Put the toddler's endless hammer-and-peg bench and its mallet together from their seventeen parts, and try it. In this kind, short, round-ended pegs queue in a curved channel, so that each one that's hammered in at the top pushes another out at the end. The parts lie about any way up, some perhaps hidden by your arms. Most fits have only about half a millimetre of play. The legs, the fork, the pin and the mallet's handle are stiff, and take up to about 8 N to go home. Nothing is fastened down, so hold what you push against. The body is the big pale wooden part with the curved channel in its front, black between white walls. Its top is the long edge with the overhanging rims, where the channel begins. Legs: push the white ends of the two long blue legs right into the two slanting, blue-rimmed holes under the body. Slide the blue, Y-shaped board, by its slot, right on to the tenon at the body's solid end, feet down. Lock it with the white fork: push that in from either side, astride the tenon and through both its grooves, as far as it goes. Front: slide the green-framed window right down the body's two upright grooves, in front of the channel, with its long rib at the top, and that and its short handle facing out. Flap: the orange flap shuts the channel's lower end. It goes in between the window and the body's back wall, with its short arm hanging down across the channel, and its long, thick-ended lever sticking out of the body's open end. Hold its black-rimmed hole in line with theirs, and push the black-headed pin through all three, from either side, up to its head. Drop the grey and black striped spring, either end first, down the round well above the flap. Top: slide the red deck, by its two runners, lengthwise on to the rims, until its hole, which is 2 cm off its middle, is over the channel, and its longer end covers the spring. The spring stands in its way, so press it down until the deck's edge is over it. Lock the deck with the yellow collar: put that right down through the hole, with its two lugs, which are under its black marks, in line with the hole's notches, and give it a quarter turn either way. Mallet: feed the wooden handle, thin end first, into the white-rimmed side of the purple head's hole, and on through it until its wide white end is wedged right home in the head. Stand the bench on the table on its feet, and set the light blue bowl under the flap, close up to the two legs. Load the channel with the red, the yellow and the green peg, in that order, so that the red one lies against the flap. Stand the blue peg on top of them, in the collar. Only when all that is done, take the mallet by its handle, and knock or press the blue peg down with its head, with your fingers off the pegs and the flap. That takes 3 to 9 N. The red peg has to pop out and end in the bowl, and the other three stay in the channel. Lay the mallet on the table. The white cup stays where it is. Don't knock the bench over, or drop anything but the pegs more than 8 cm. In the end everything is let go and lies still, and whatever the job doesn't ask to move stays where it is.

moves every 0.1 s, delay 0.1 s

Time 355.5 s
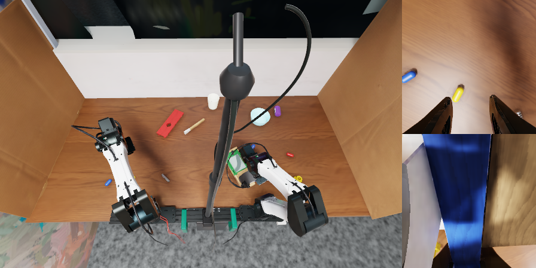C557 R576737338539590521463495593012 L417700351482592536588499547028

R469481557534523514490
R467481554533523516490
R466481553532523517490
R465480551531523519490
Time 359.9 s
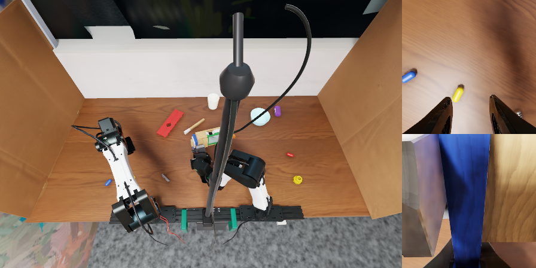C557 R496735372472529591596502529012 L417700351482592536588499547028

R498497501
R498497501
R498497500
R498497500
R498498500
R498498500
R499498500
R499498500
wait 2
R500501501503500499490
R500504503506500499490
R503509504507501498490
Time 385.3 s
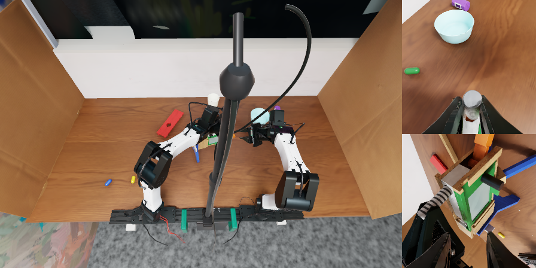C557 R549701373432561541513564425027 L541702386574552543550501413012

L498507501
L499503501499500501490
L500498500
L501496499500500500490
L501493500
L500490500
L500488500
L501486500
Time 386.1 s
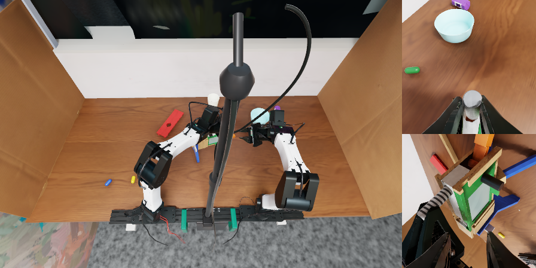C557 R549701373432561541513564425027 L541702386574553543550501413012

L501484500
L501482500
L502481500
L502481501
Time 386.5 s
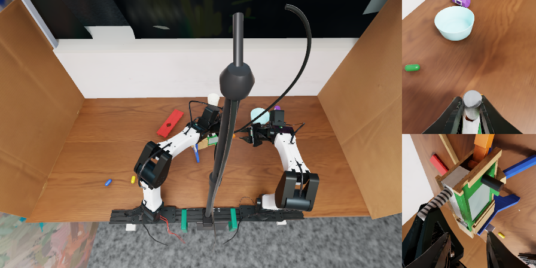C557 R549701373432561541513564425027 L540703386572555543551500414012

L504478501503501496490
L506473501504502495490
L506472501504502495490
L506472502504502495490
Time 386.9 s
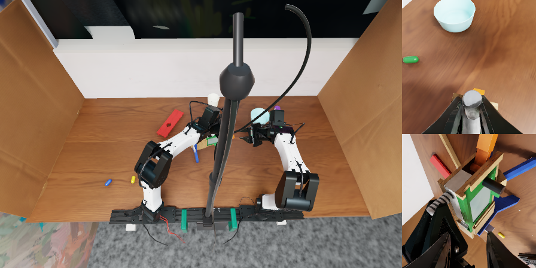C557 R549701373432561541513564425027 L540704385571557542551500414012

L506472502504502494490
L506473502504502494490
L506475501504501495490
L505477501504501495490
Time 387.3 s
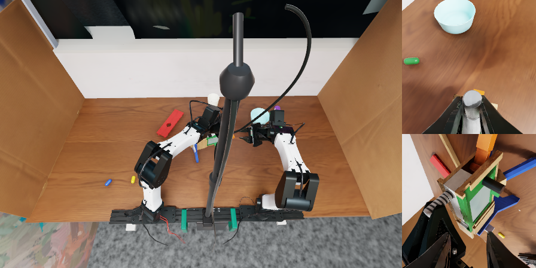C557 R549701373432561541513564425027 L540703386571557542551500414012

L504477501504501495490
L504478501504501495490
L504478501504501496490
L504479501504501496490
L503481501503501496490
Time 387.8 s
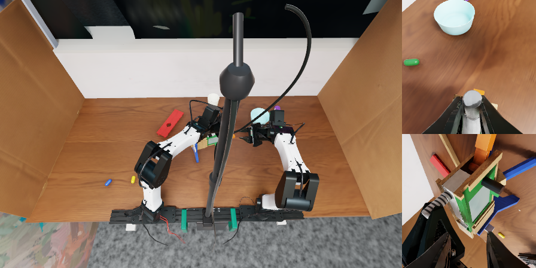C557 R549701373432561541513564425027 L540702386571556542551500414012

L502484500503501497490
L501486500503500497490
L500488501503500498490
L499489501
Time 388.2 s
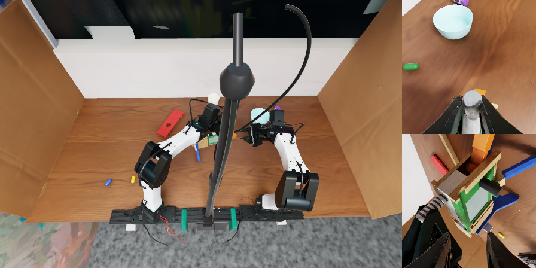C557 R549701373432561541513564425027 L541701386573555541550500413012

L499491500
L500492500
L499495500
hold
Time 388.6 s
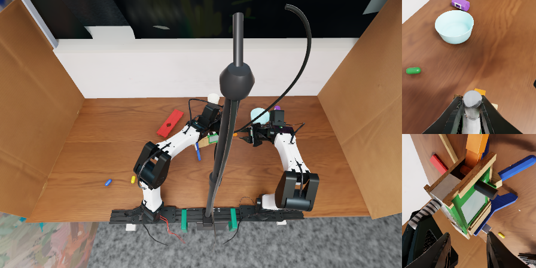C557 R549701373432561541513564425027 L541698386574553542550500413012

hold
L500503500
L500503500
L500503500
L500503500
L499502501
L499503501
L500503500
L500503500
L501502502
L502501504498500501490
L504500506
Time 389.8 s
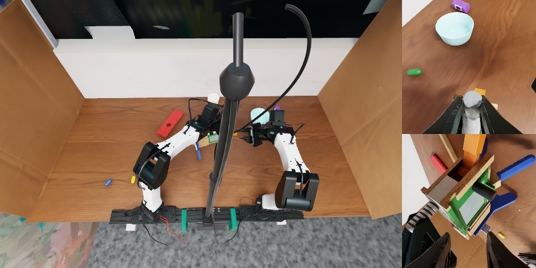C557 R549701373432561541513564425027 L541698386574553542550500413012

L506500507498500501490
L506506506497500502490
L504514504496500503490
L503520503495500503490
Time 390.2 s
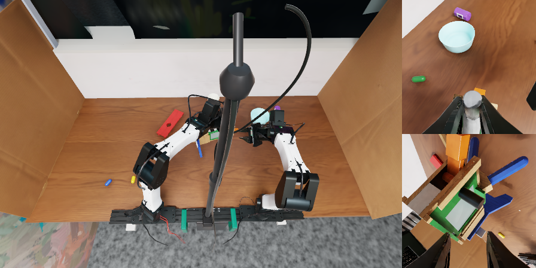C557 R549701373432561541513564425027 L542692387574551543550501413012

L502522503495500503490
L502522503496500503490
L503522503496500503490
L502519502496500503490
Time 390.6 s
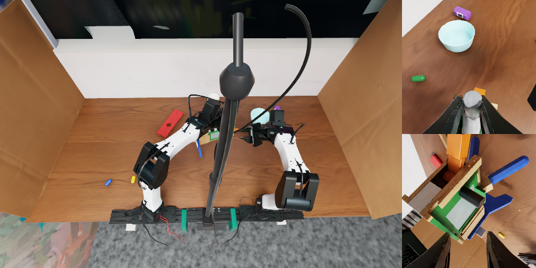C557 R549701373432561541513564425027 L542695387574553542550500413012

L501511501497500502490
hold
L501495501
L501495501
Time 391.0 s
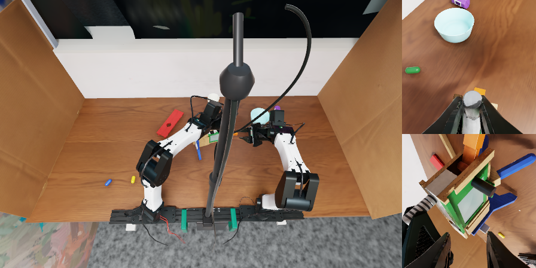C557 R549701373432561541513564425027 L542698388572555541550499413012

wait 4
L502504499
L504506499501500501490
L504509500
L503513500
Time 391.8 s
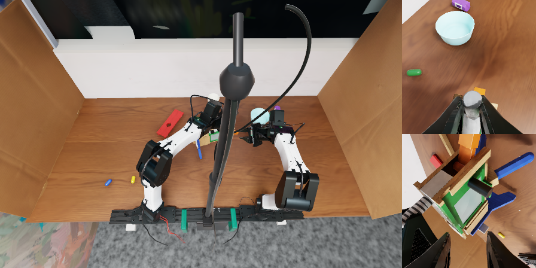C557 R549701373432561541513564425027 L543697388573555541550499413012

L501514501
L497516501499499502490
L497517498498499503490
L497517497498499503490
